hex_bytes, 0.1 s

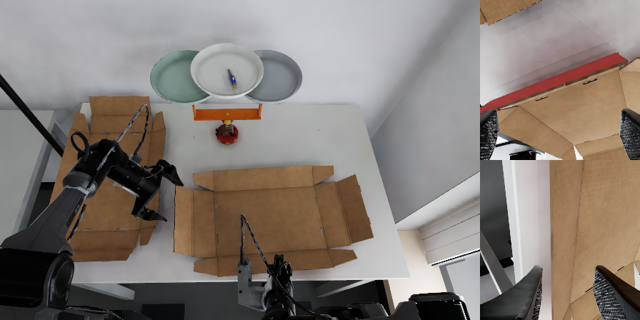R 127 785 120, 19 80 58, -4 -58 81, 42. L -153 727 284, 49 87 -9, 34 -9 94, 94. Camera 850, 3 87 48, 100 -3 0

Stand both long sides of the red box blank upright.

8008008008008008008E4800800800800800800000
